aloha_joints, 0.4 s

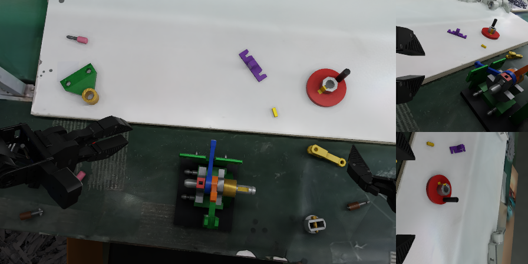R joints 29 -11 -34 -156 -6 69 43, 369 -335 116, 77 23 -60, 29 -96 0, 108. L joints 34 59 21 -137 -15 -9 -51, 332 176 115, 43 -62 -66, -66 28 -70, 32. Camera 203 9 893, 18 2 -98, 9 -100 0
[0.598, 1.023, 0.359, -2.387, -0.260, -0.150, -0.896, 0.30, 0.501, -0.194, -0.598, -2.721, -0.104, 1.199, 0.748, 1.00]

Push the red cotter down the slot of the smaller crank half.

[0.594, 1.138, 0.306, -2.585, -0.495, 0.088, -1.020, 0.31, 0.501, -0.194, -0.598, -2.721, -0.104, 1.199, 0.748, 1.00]
